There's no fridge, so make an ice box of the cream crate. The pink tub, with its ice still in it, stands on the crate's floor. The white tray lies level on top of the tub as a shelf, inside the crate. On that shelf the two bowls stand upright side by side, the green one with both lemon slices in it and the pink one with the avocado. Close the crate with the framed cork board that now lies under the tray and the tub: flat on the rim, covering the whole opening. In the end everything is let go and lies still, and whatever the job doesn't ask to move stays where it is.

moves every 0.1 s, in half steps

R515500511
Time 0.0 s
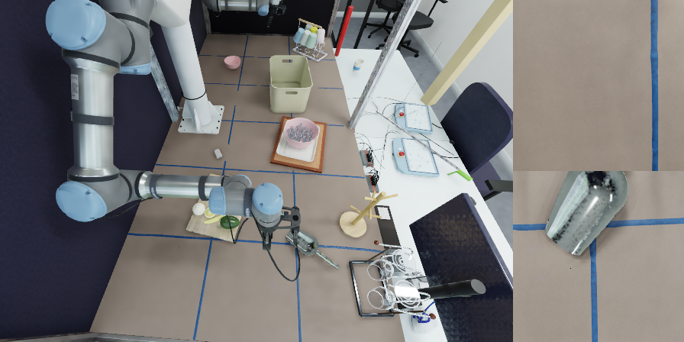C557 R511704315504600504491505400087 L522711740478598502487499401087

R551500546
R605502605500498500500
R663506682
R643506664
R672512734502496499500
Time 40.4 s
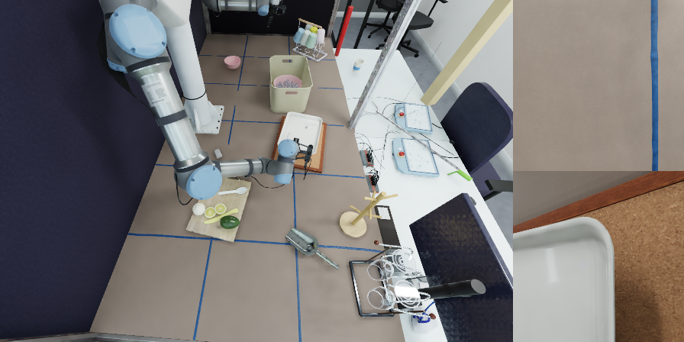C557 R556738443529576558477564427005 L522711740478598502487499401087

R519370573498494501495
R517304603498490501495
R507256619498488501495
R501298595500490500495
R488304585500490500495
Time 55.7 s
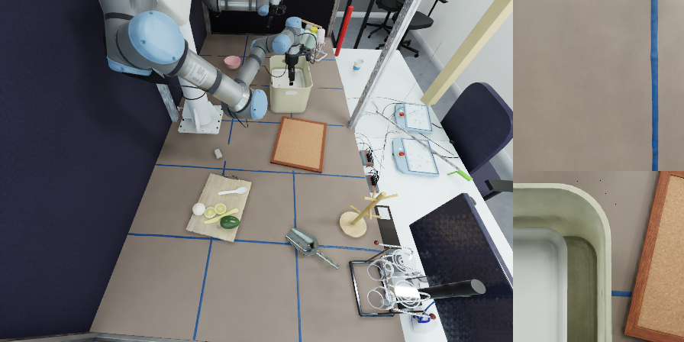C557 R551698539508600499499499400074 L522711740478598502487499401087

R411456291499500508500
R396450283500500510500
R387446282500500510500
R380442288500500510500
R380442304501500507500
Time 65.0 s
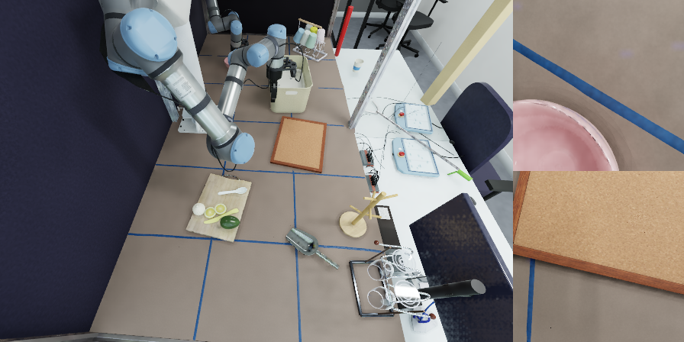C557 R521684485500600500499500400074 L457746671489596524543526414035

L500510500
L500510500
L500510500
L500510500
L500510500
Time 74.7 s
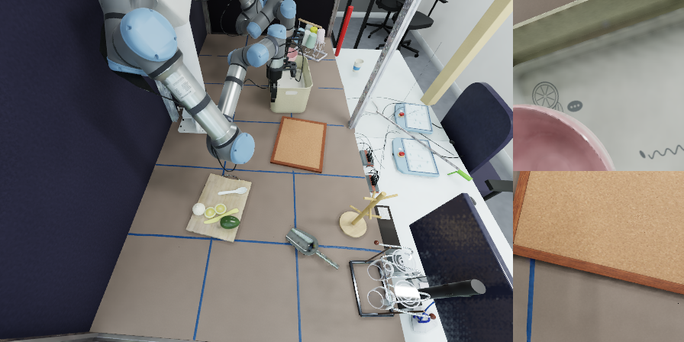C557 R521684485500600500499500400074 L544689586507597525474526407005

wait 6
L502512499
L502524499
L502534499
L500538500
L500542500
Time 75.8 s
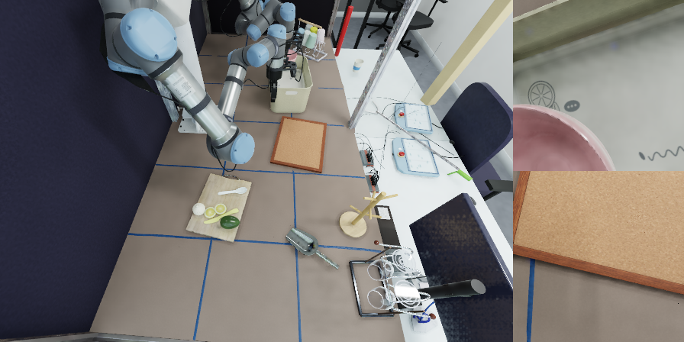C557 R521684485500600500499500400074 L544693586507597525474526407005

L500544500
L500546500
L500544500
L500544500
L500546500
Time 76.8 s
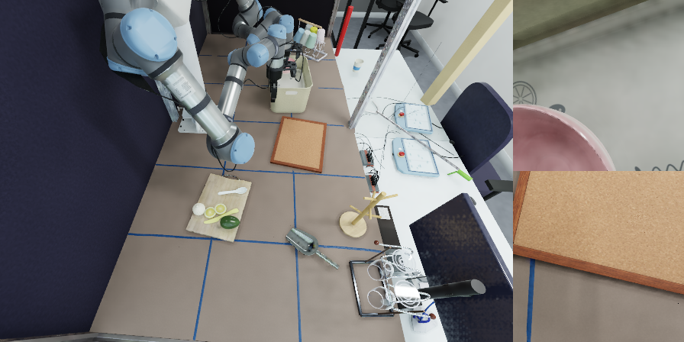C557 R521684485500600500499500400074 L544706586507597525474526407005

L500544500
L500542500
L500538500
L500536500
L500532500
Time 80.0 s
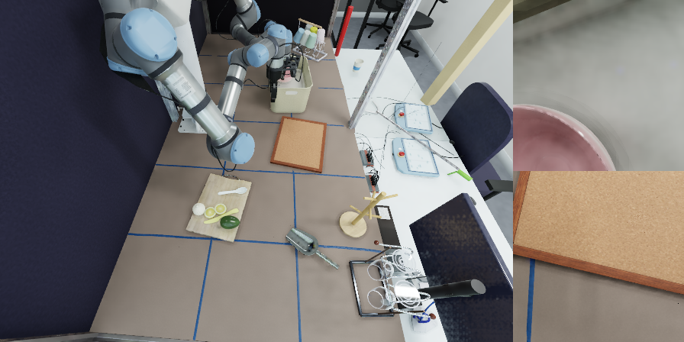C557 R521684485500600500499500400074 L544722586507597525474526407005

L501500502500500500520
L501500502500500500520
L501500502500500500520
L500498500500500500520
L500498500500500500509
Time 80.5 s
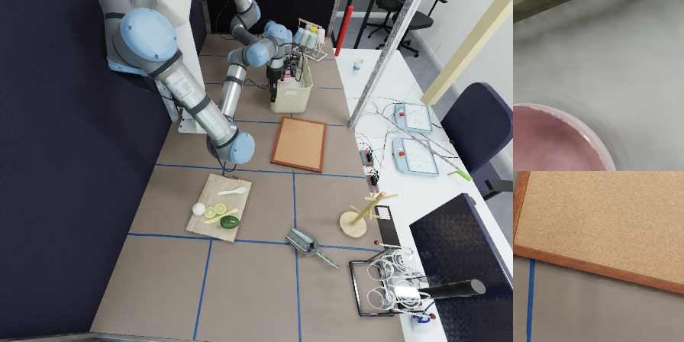C557 R521684485500600500499500400074 L544722586507597525474526407025

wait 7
L500488497
L501476494
L499466493
L500462490
L499458493500500500511
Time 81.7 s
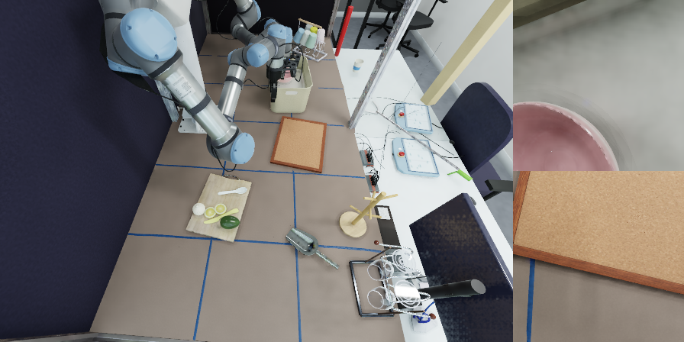C557 R521684485500600500499500400074 L544718585507597525474526407024

L499456493500500500511
L499454496500500500511
L499456496500500500510
L500456497
L500454497
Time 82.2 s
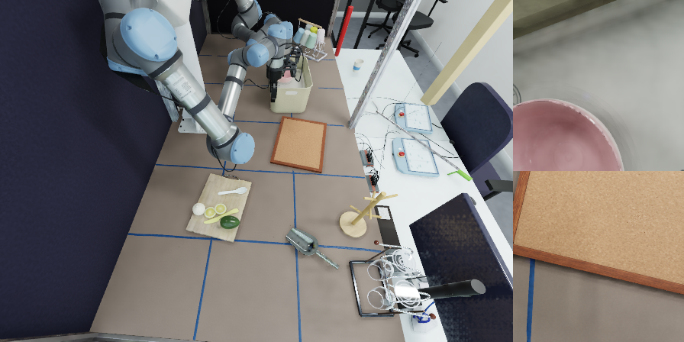C557 R521684485500600500499500400074 L544712585507597525474526407035

L500452497
L500456497
L499456498
L500454500
L500452500
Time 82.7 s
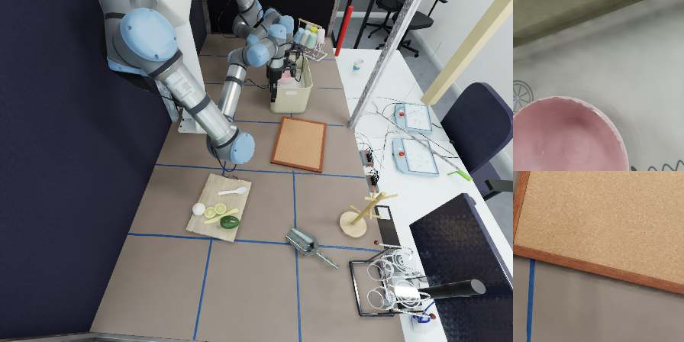C557 R521684485500600500499500400074 L544705585506597525474526407035

L500456500
L500466497
L500478497
L500488497
L502494499
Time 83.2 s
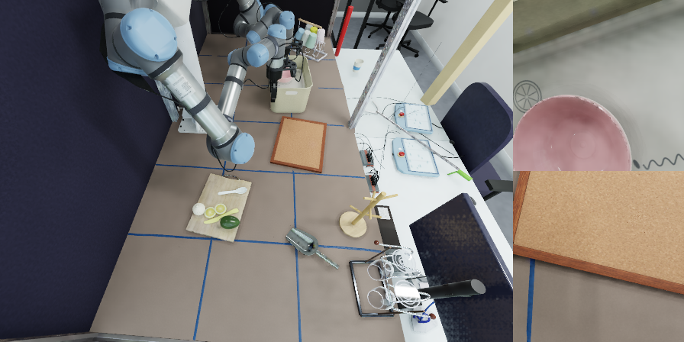C557 R521684485500600500499500400074 L544700585506597525474526407035

hold
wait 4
L504504517498502501500
L517512564495504504500
L530520634489508509500
L538522707483512514500
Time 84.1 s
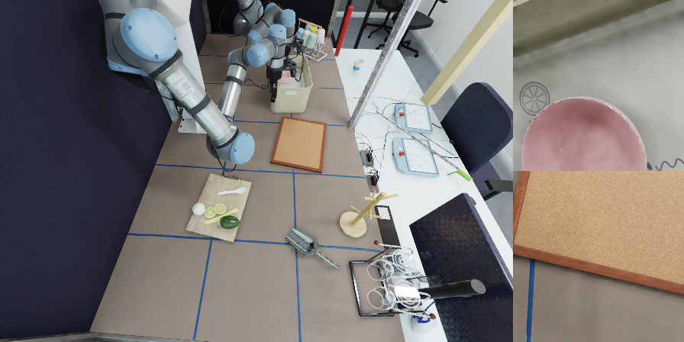C557 R521684485500600500499500400074 L546701591505597523472524407035

L537520768476516518500
L526512723479514515500
L511504740475516513500
L493494737472518510500
L481488728469518507500
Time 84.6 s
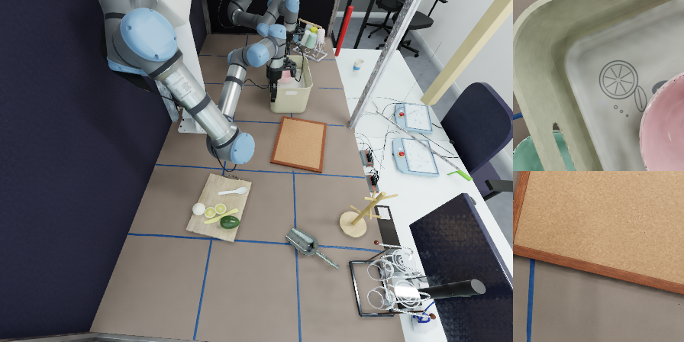C557 R521684485500600500499500400074 L550703627499599511464510407035

L475486689474514506500
L478488630481510502500
L484492578488506502500
L489496540494504499500
L494500521
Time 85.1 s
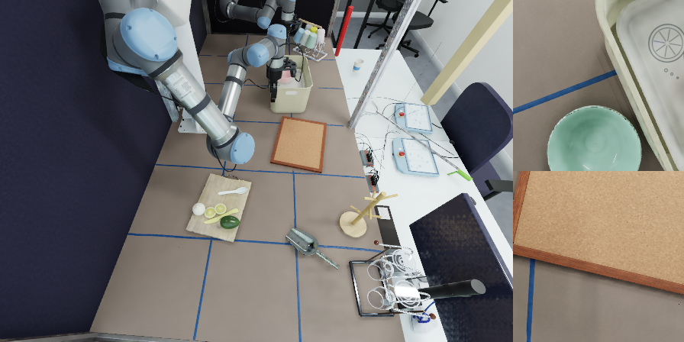C557 R521684485500600500499500400074 L547701646498600502459500409035

L496500511
L497500505
hold
hold
hold
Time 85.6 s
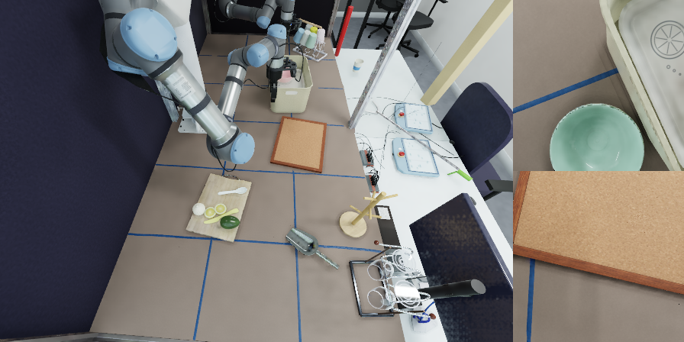C557 R521684485500600500499500400074 L547701647498600501458500409035

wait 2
L504510502498500501500
L510536515494504505500
L518572534486508509500
L520608559479514512500
L518636584473518514500
L507652606467522514500
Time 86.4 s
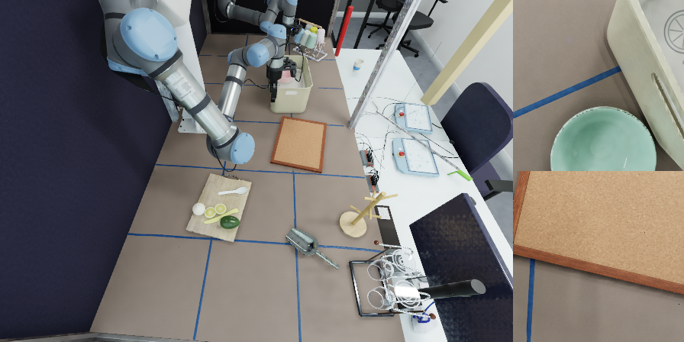C557 R521684485500600500499500400074 L549712653494600494454491412035

L493650617466522515500
L480634615469520513500
L477604594475516510500
L479568566482510507500
L488540541490506503500
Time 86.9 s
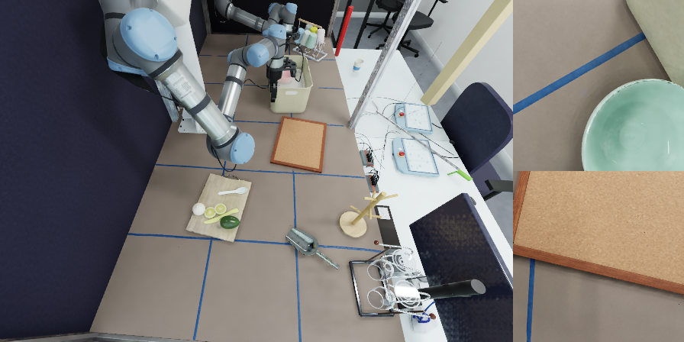C557 R521684485500600500499500400074 L547731667486597480447476419035

L492520522494502502500
L497510513
L498504507
L498502504
hold
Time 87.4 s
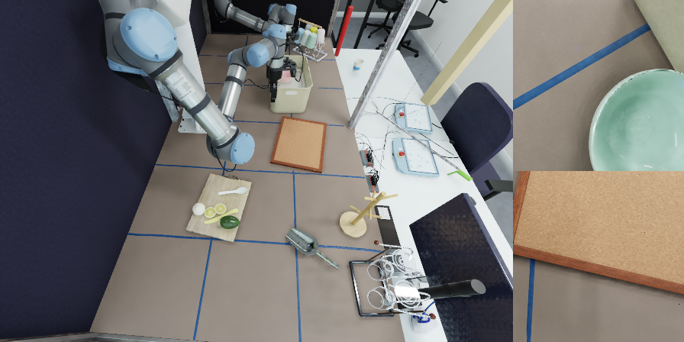C557 R521684485500600500499500400074 L547732669485597478446474420035

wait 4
L509508498
L516516497
L523524497
L526528494
L528532493
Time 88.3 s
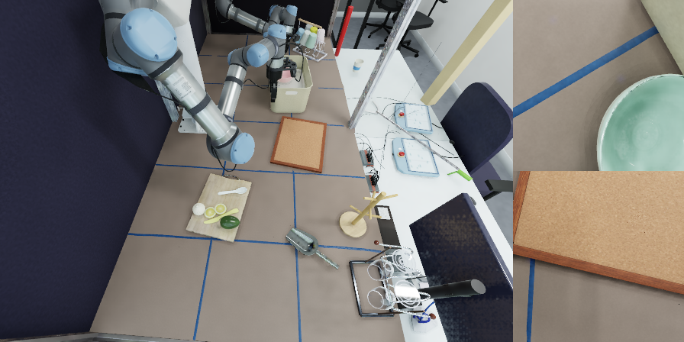C557 R521684485500600500499500400074 L549735670486597478447474420035

L528532493
L521524493
L518524493
L515524493
L513524494
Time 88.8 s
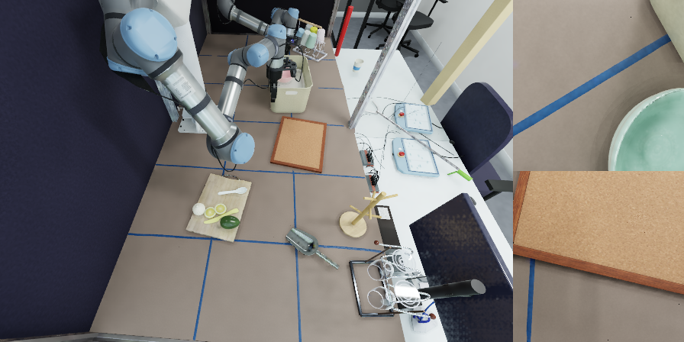C557 R521684485500600500499500400074 L552739669486597478447474420035

L509526492
L506524492
L505524491
L504522492
L502520493
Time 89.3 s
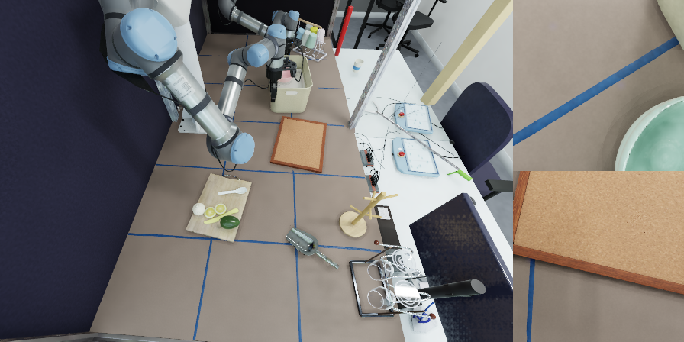C557 R521684485500600500499500400074 L553742669486597478447474420035

L502518493
L499518493
L499516493
L499516493
L499514493
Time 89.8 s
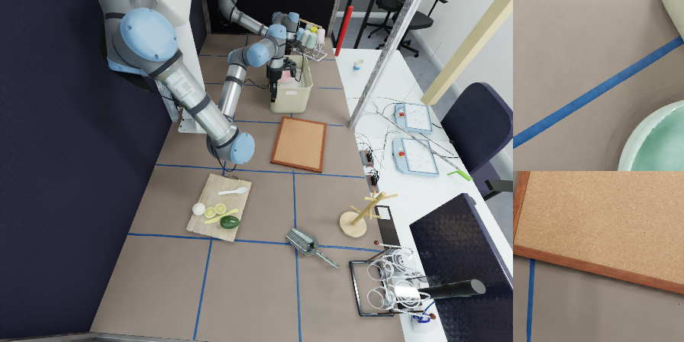C557 R521684485500600500499500400074 L553744668486597478447474420035

L499512493
L499510493
L498510494
L498508494
L498508494
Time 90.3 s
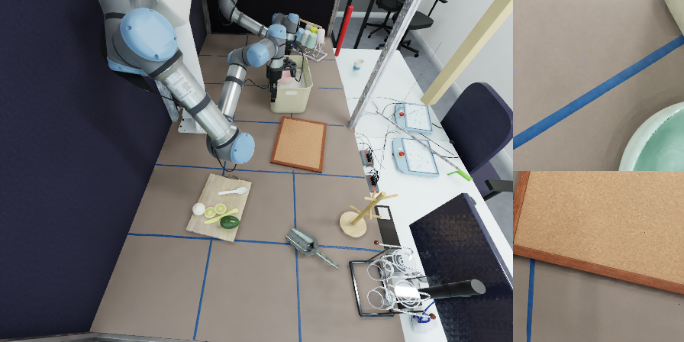C557 R521684485500600500499500400074 L553746668486597478447474420035

L501510494
L501510494
L501510494
L499510493
L498510494
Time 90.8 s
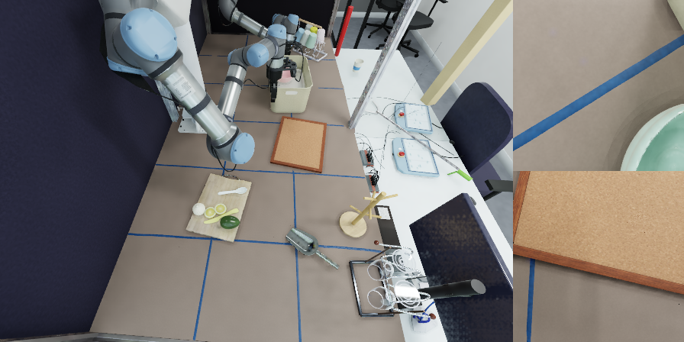C557 R521684485500600500499500400074 L553747668486597478447474420035

L498510494
L498508494
L499506496
L501504494
L501502494
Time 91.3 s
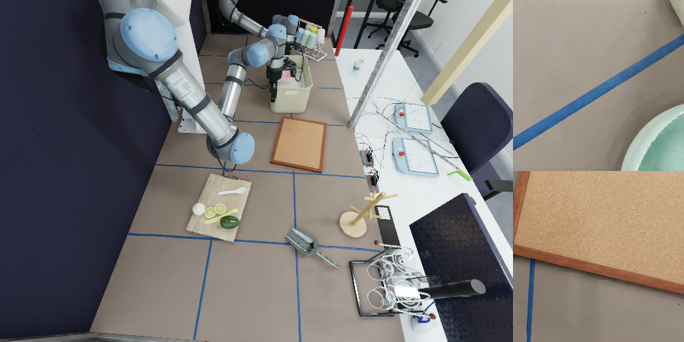C557 R521684485500600500499500400074 L552748667486597478447474420035

L502502496
hold
hold
hold
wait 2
L498498501500500500465
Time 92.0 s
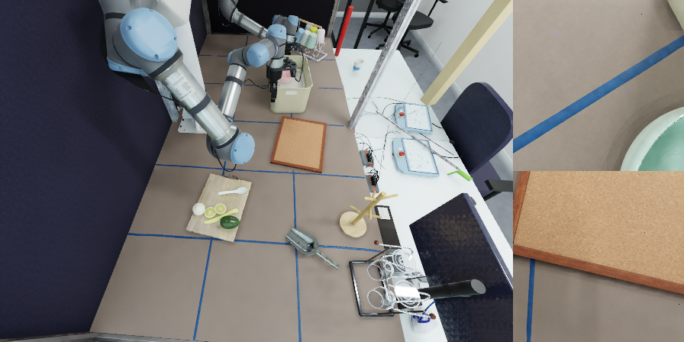C557 R521684485500600500499500400074 L552748667485597478446474420035

L498498501500500500465
L498498501500500500465
hold
L498500501500500500478
L498500501500500500492
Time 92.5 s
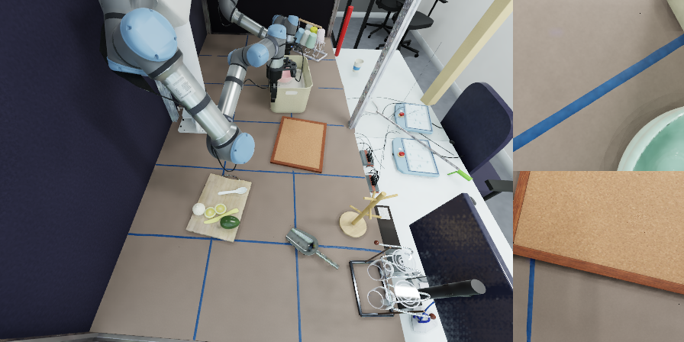C557 R521684485500600500499500400074 L552748667485597478446474420006

L500500500500500500494
L500500500500500500494
L500500500500500500494
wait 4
L501492504
L500482510
L501474514
L501468520
L501466520
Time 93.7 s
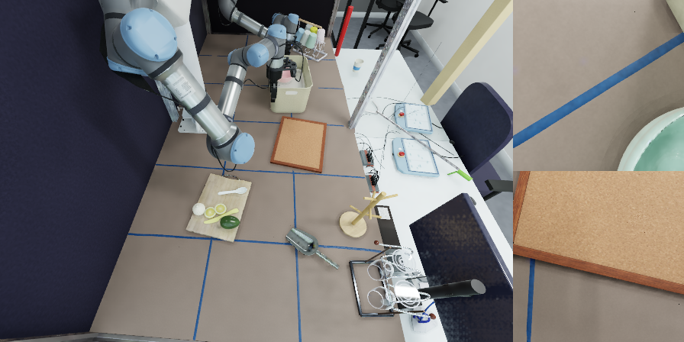C557 R521684485500600500499500400074 L552746668485597478446474420006

L501464523
L501464523
L501464523
L501472517
L499480511
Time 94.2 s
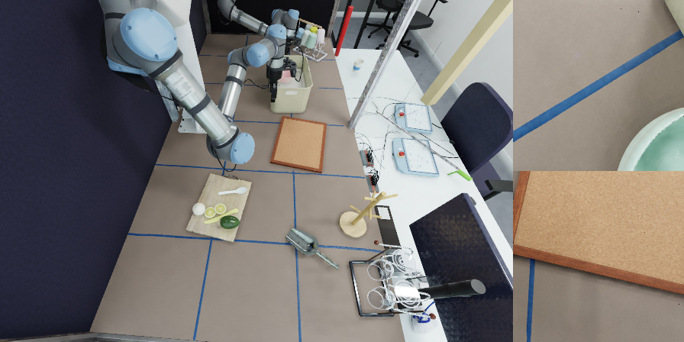C557 R521684485500600500499500400074 L552741672485597478446474420006

L499488506
L500494503
hold
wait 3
L504494499
L514478499
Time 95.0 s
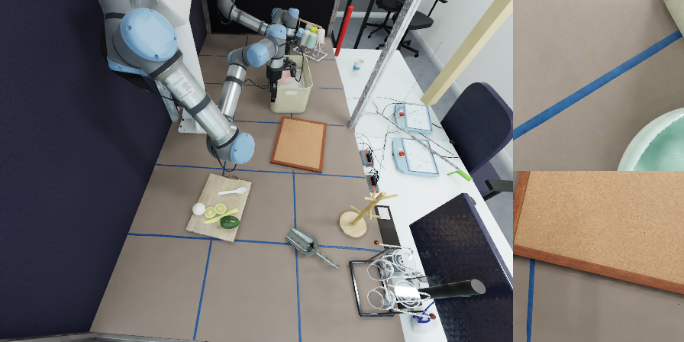C557 R521684485500600500499500400074 L552739672485597478447474420006

L529452497502498499494
L546418493
L559386490503496500494
L565358491503494500494
L565334491503492500494
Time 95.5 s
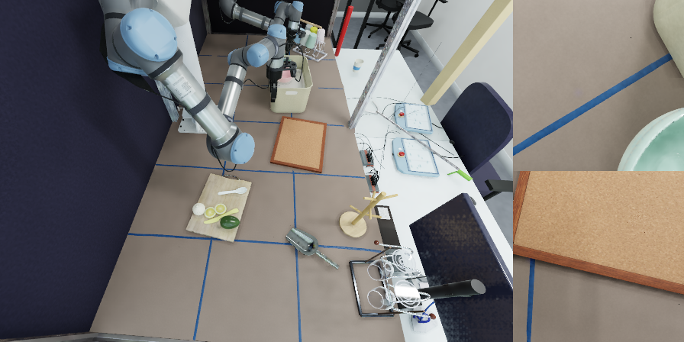C557 R521684485500600500499500400074 L559727672486597479448475418006

L560320492500492500494
L550312492500492500494
L540316493497492500494
L529330494497492500494
L519356495497494500494
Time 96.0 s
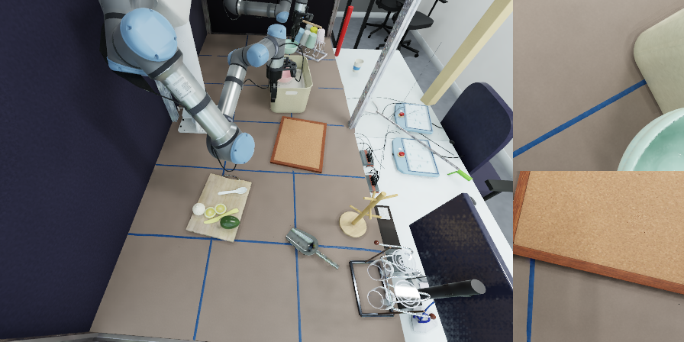C557 R521684485500600500499500400074 L566700671486597478452475416006

L512390495
L506428498
L503458497
L503478497
L503488497
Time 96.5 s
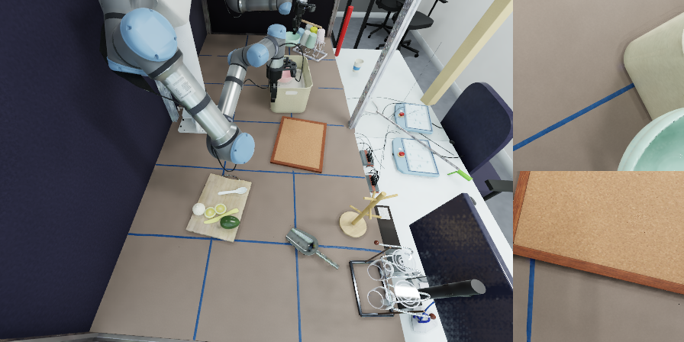C557 R521684485500600500499500400074 L567689671487597478453474416006

L503494497
L502496496
hold
hold
hold
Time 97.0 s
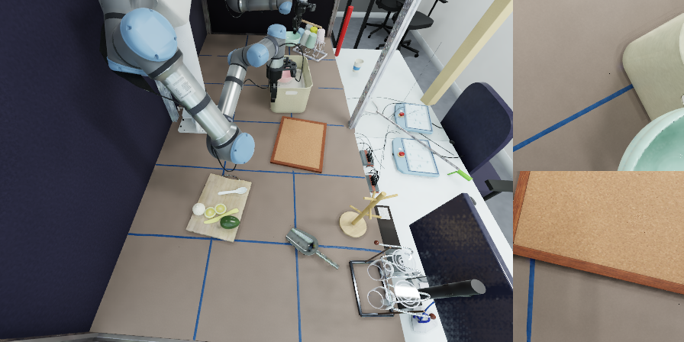C557 R521684485500600500499500400074 L567688671487597478453474416006

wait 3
L502502493
L507504471502498499494
L517504436503494500494
L524506394506492501494
L531508350506488501494
L532508310507486499494
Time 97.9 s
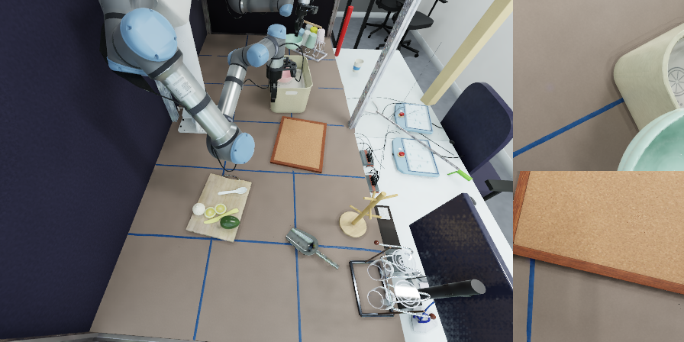C557 R521684485500600500499500400074 L570689659488597479456476414006

L530510273504482499494
L521508246504480499494
L512506298502484499494
L503504287502484499494
L494504279499484498494
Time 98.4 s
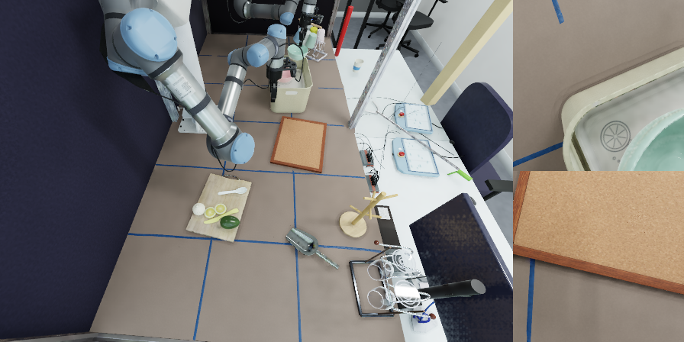C557 R521684485500600500499500400074 L574690626490597480464478410006

L484502264496482498494
L476498260494482499494
L469496277494482499494
L467496309493484501494
L471496355496488501494
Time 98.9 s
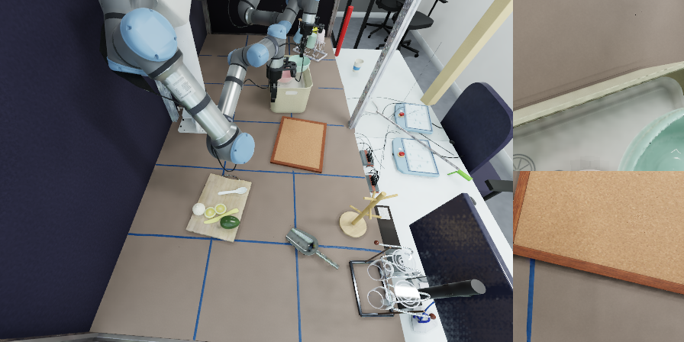C557 R521684485500600500499500400074 L571690593493597477472476407006

L479498406496492501494
L488498445
L494500471
L496500485
L498502494
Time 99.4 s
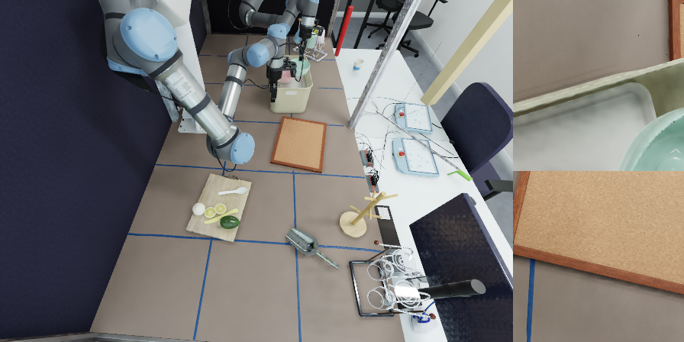C557 R521684485500600500499500400074 L569689584493597475474474407006

hold
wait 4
L501512502
L501524502
L501536502
L500540503
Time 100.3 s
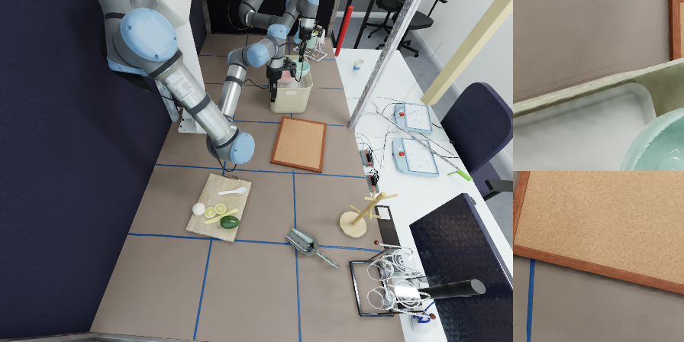C557 R521684485500600500499500400074 L569691583493597475474474407006

L500544503
L500546503
L500548503
L500544503
L500546503
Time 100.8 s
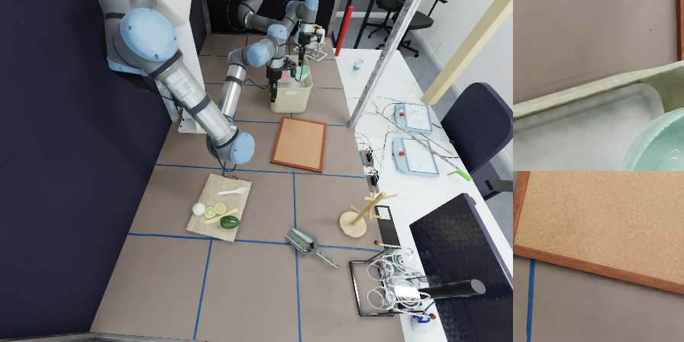C557 R521684485500600500499500400074 L569698583493597475474474407006

L500546503
L500548503
L500546503
L500546503
L498548504
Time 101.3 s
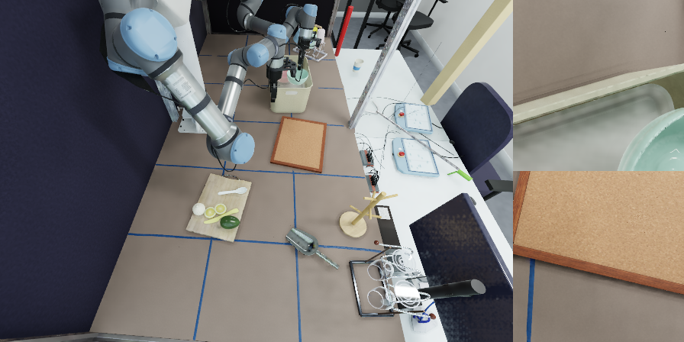C557 R521684485500600500499500400074 L569705583493597475474474407006

L498548504
L498546504
L500542503
L500540503
L500536503
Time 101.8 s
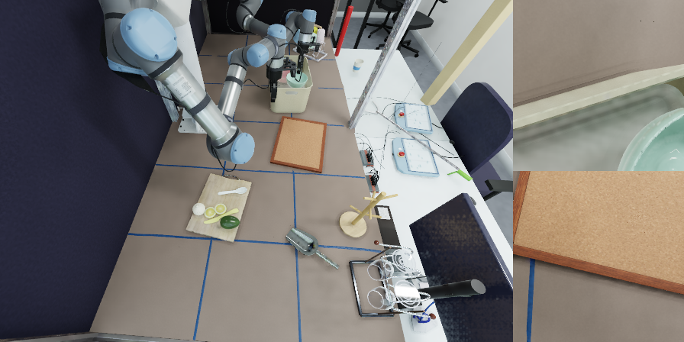C557 R521684485500600500499500400074 L569711583493597475474474407006

L500534503
L500530503
L500528503
L500524503
L500522503
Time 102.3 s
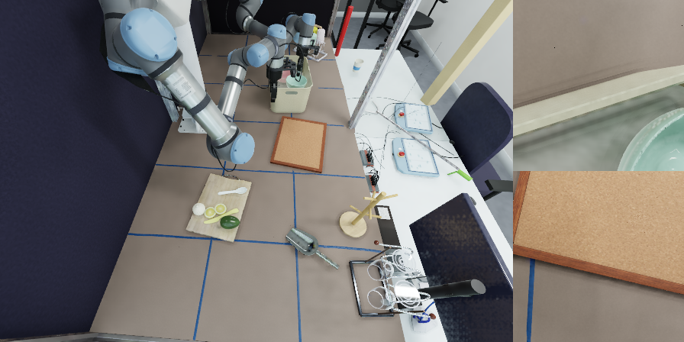C557 R521684485500600500499500400074 L569715583493597475474474407006

L500520503
L500518503
L498518504
L498516504
L498514504
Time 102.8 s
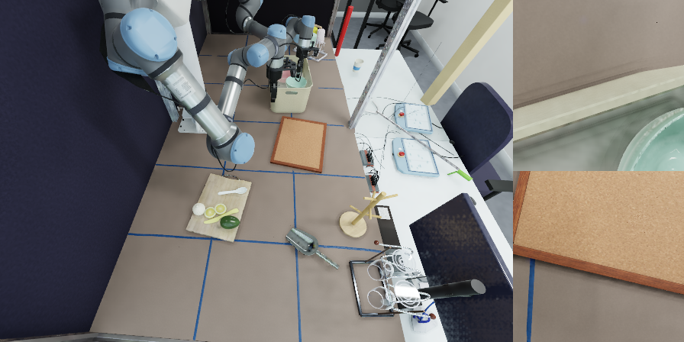C557 R521684485500600500499500400074 L569718583493597475474474407006

L501514504
L501512504
L501512504
L500510503
L500510503
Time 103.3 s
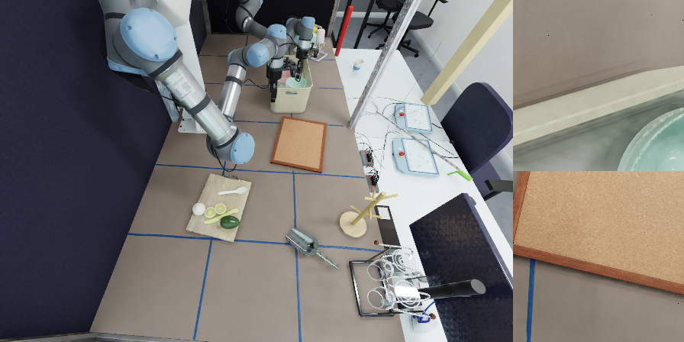C557 R521684485500600500499500400074 L569719583493597475474474407006

L500510503
L500510503
L500510503
L500510503
L500510503
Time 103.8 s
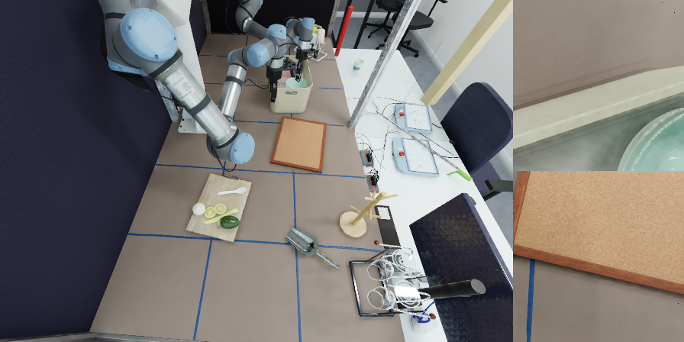C557 R521684485500600500499500400074 L569721583493597475474474407006

L500510503
L500508503
L500506503
L500504503
L500504503
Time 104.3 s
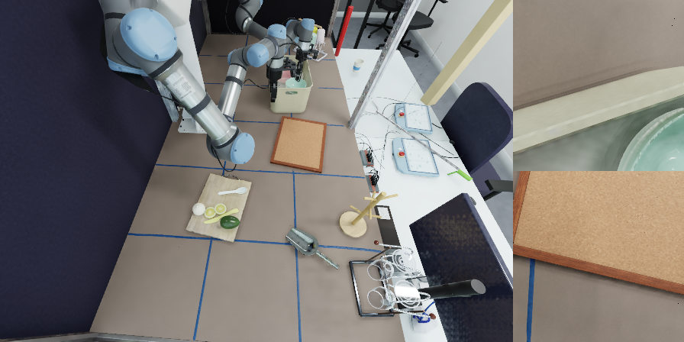C557 R521684485500600500499500400074 L569722584493597475474474407006

L500502503
hold
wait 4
L500500500500500500519
L500500500500500500519
L500500500500500500519
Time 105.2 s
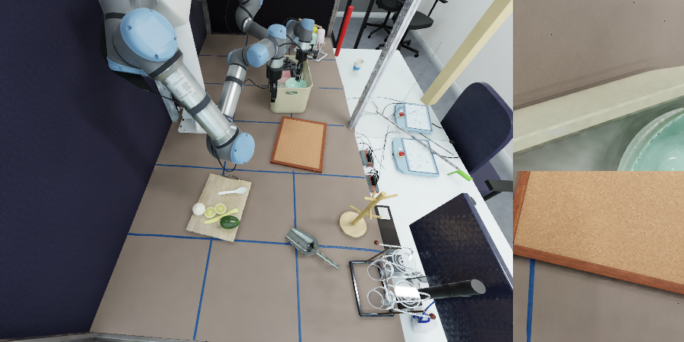C557 R521684485500600500499500400074 L569722584493597475474474407011

L500500500500500500519
L500500500500500500509
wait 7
L500488503
L501476504
L502464506
